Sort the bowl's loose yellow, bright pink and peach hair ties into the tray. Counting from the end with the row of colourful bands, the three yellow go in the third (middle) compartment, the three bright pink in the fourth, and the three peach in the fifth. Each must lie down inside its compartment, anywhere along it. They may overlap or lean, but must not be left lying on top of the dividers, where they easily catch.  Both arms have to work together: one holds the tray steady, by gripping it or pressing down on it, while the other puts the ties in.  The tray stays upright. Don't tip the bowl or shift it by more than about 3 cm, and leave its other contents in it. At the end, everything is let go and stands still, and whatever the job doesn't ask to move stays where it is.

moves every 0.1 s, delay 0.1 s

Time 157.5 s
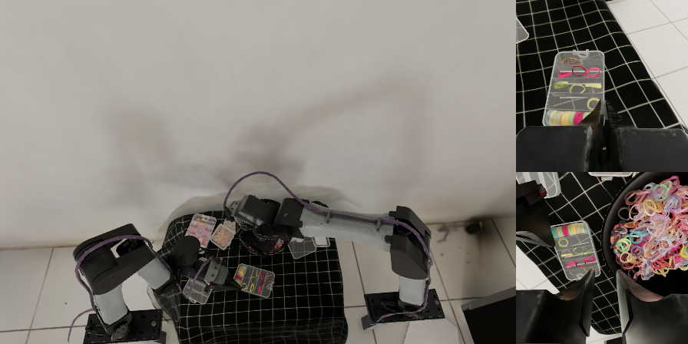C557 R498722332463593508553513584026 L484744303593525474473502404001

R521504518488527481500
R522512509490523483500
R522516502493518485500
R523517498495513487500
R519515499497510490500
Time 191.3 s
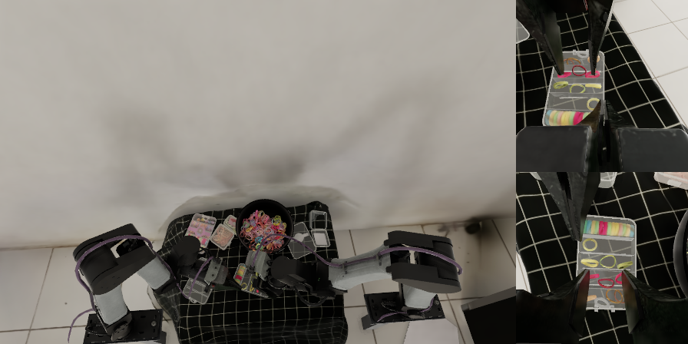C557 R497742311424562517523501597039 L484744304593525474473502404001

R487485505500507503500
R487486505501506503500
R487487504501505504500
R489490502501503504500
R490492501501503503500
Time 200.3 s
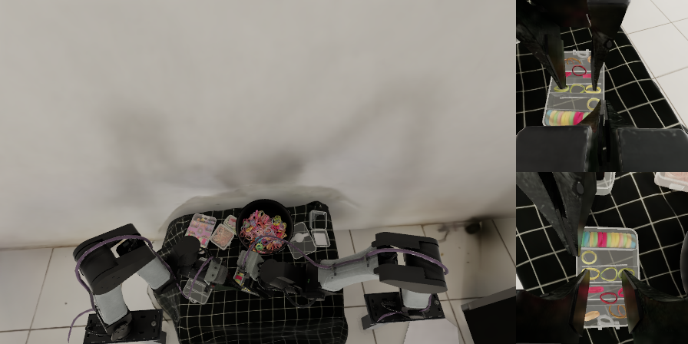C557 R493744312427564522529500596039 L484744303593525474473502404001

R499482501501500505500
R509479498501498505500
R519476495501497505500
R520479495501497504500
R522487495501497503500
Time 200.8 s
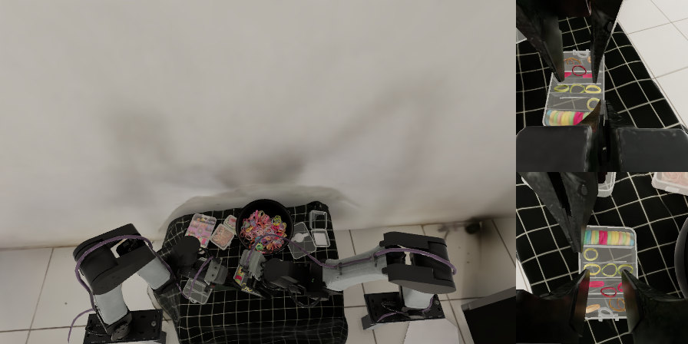C557 R495739311424562521527501596039 L484744303593525474473502404001

R522494495501496502500
R525498494501496501500
R520493495502496503500
R513490497502497504500
R511490497502497504500
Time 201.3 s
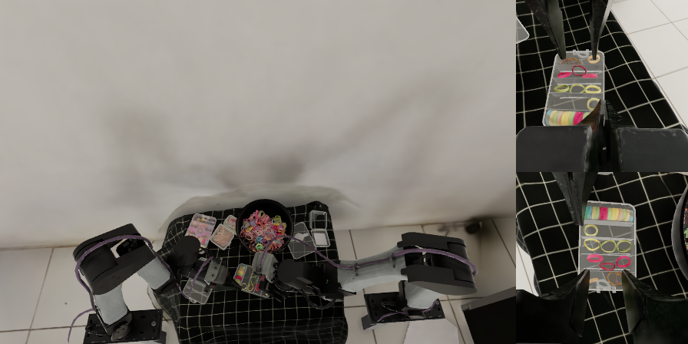C557 R503740309425564518524501597039 L484744304593525474473502404001

R508491498502497504500
R507494498502498504500
R505496499501498503500
R503497500501499503500
R501497500501499503500
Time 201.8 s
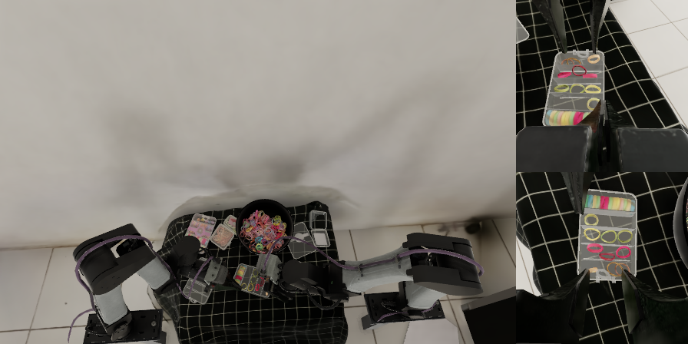C557 R505741309425565516523501597039 L484744304593525474473502404001

R502496500502499503500
R501496501502499503500
R502496501502499503500
R502496501502499503500
R502496500501499503500
R501496500501499503500
R500495500501499503500
R499494501501500504500
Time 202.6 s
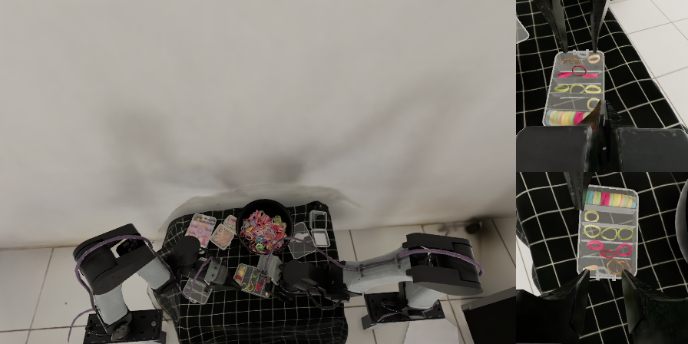C557 R506742308425565516522501598039 L484744303593525474473502404001

R499494501501500503500
R498494501
R497495501
R498497501
R499499501
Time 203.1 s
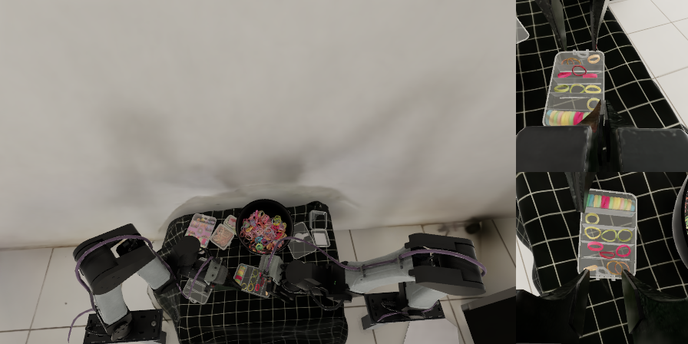C557 R506741309424563516521501598039 L484744303593525474473502404001

R499499501
hold
R499500502
R500501503
R500503503500501499500
R500505501
R500505500
R501506500
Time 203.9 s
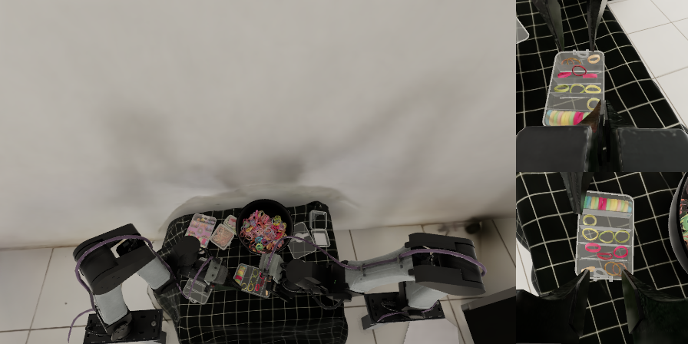C557 R506741309424562517522500597039 L484744303593525474473502404001

R501506500
R501506500
R501507500
R502507500
R502507500
R502507499
R502507499
R502505499
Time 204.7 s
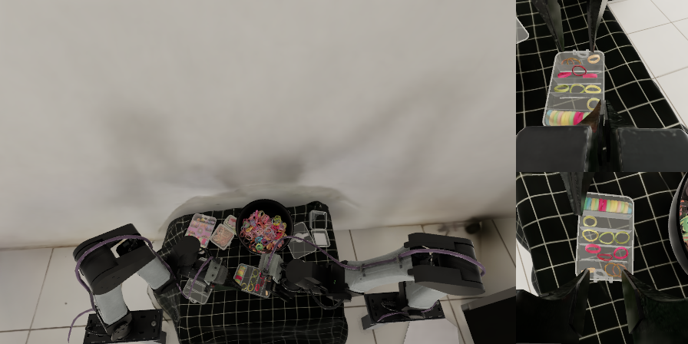C557 R506741309424562517522500597039 L484744303593525474473502404001

R501503499
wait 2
R499501499
R498501500
R497501500
R496500501499500499500
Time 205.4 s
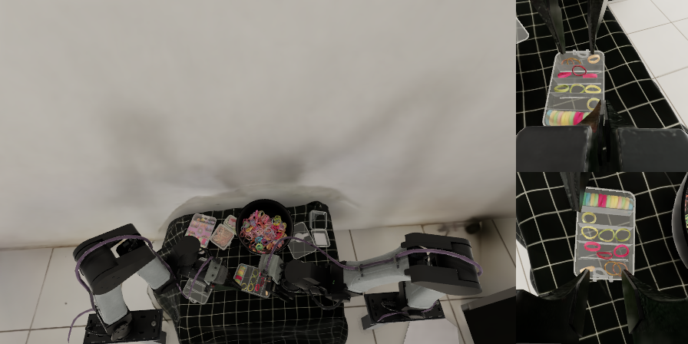C557 R506742309424563517522500597039 L484744303593525474473502404001

R495500501
R494500501
R494500502
R494499502
R494499502
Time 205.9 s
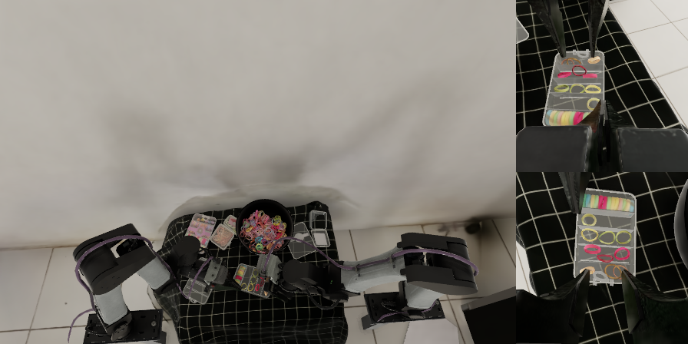C557 R505743309425564517522500597039 L484744303593525474473502404001

R494498502
R494498503
R494498503
R495497502
R495497502
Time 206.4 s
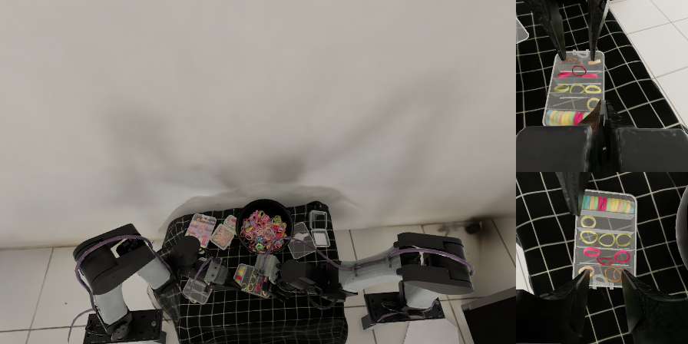C557 R504744310425564517522500597039 L484744303593525474473502404001

R496496501
R496496501
R497497501
R497498501
R498498501
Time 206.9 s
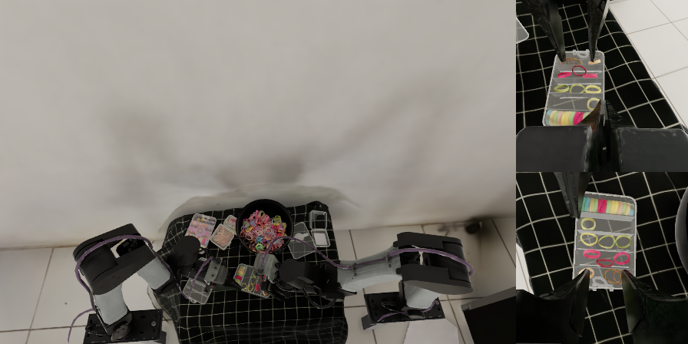C557 R503743310425564517522500597039 L484744303593525474473502404001

R498498501
R498498501
R498498500
R498498501
R498498501
R498498500
R499498500
R499498500
R499498500
R499498500
R498493500501500502500
R498488500501500504500
R504479498501500504500
R509470497501500503500
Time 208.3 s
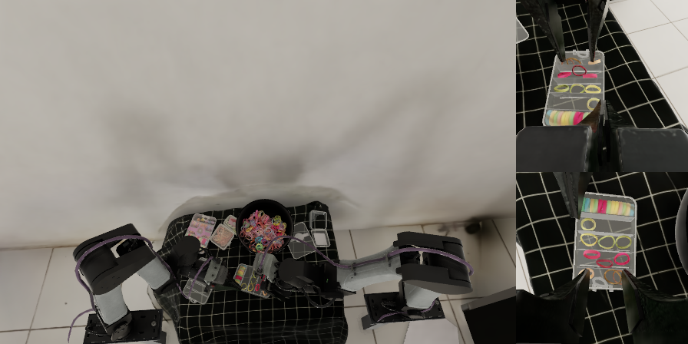C557 R503743310425565516522501597039 L484744303593525474473502404001

R518464495
R529470492
R538482491500501496500
R545493490500501493500
R540508491499501490500
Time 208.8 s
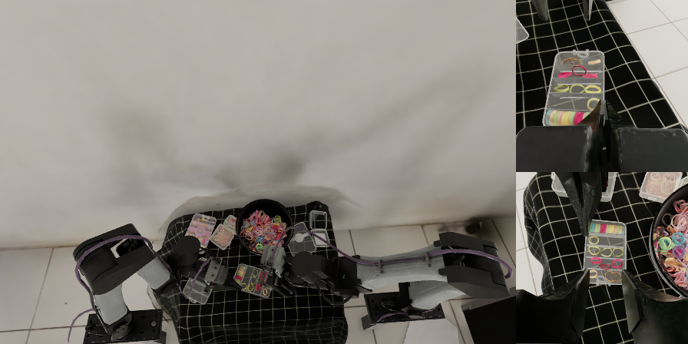C557 R506724310418555517522502598039 L484744303593525474473502404001

R532517492499501489500
R524522495499501490500
R521521496499501491500
R519518496500501492500
R519518496500501493500
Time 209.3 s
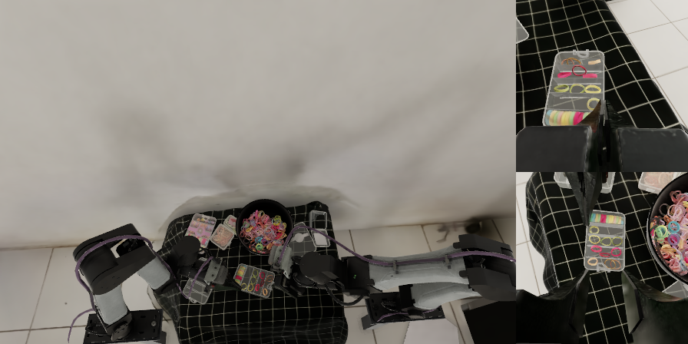C557 R510725308420558517522502598039 L484744303593525474473502404001

R516514496500501494500
R510507498500501497500
R503500500
R500498501
hold
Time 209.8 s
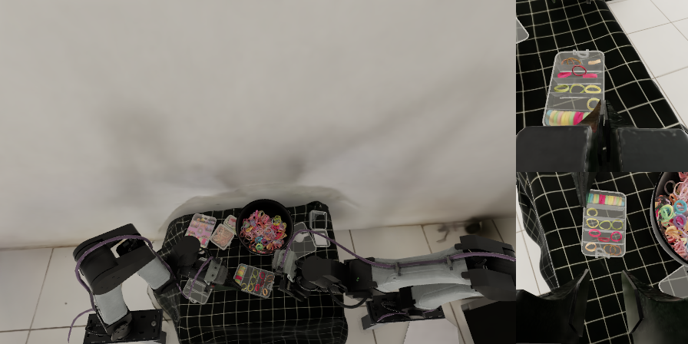C557 R514728308424562517522501597039 L484744303593525474473502404001

hold
hold
L500500500500499500514
L500500500500499500509
L500500500500499500507
hold
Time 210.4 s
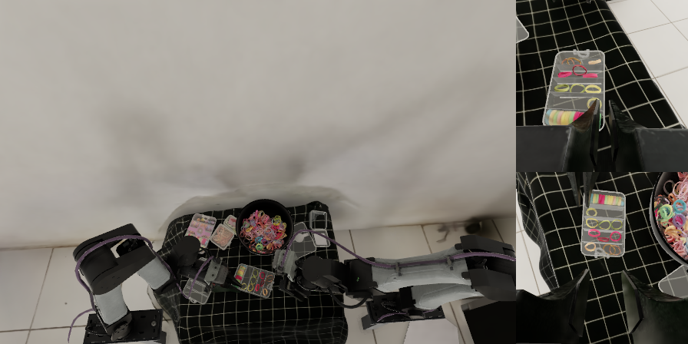C557 R514728308424562517523500597039 L484744304593525474473501404010

hold
hold
hold
L501493502502500498500
L503486503504500496500
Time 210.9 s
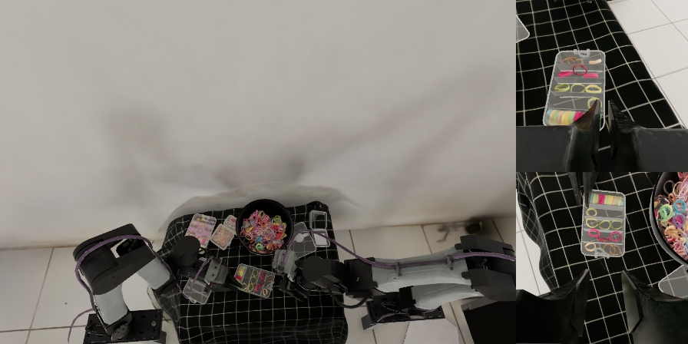C557 R514728308424562517523500597039 L484744304594525475474501404010

L505477505506500493500
L507468505508500491500
L507465506509501490500
L507465505509501490500
L504476503506501493500
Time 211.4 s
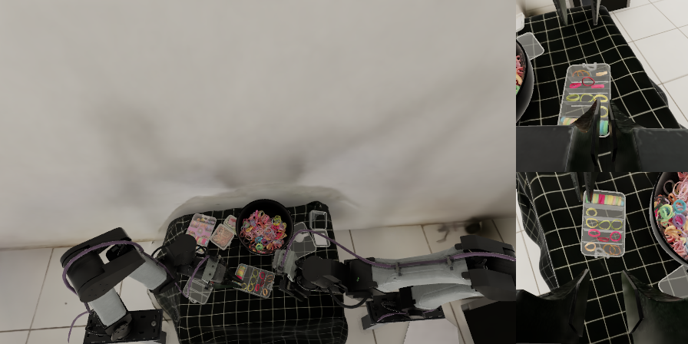C557 R514728308424562517523500597039 L485736305596519477475510404010

L503485501504501496500
L502491500503501497500
L502491500503501497500
L502491501502501497500
L502491501503501497500
L502492500502501498500
L502493500502501498500
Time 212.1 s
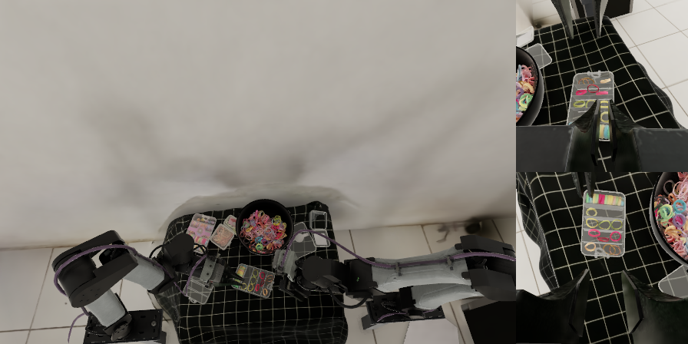C557 R514728308424562517523500597039 L486733306596517477475513404010

L501496500
hold
hold
hold
hold
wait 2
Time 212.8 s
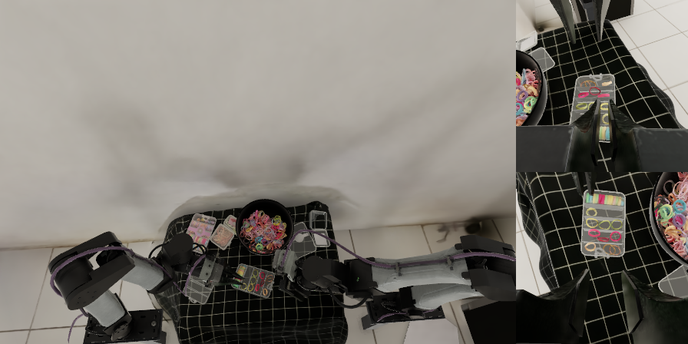C557 R514728308424562517523500597039 L486732306596516478475514404010

hold
hold
hold
hold
hold
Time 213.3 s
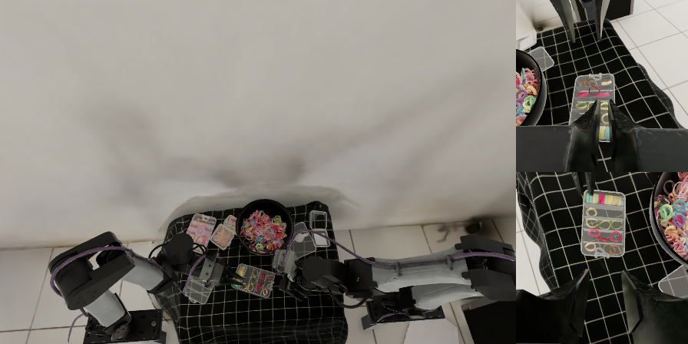C557 R514728308424562518523500597039 L486732306596516478475514404010

hold
hold
hold
hold
hold
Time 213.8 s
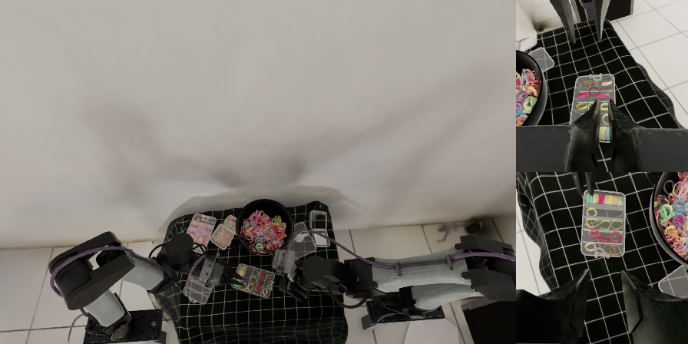C557 R514728308424562517523500597039 L486732306596516477475514404010

done
